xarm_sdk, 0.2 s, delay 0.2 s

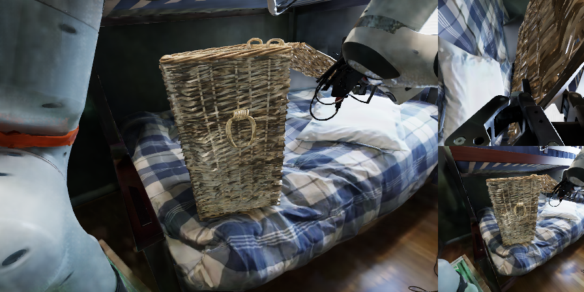R 787 -167 437, 81 54 -21, 25 -1 97, 30. Camera 19 -300 573, 65 60 -46, 63 -77 -10
arm.set_servo_cartesian([786.9, -166.7, 437.2, 102.2, -8.3, 121.9])
arm.set_gripper_position(289)

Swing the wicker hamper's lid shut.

arm.set_servo_cartesian([817.4, -178.3, 585.0, 88.0, 20.2, 120.7])
arm.set_gripper_position(252)
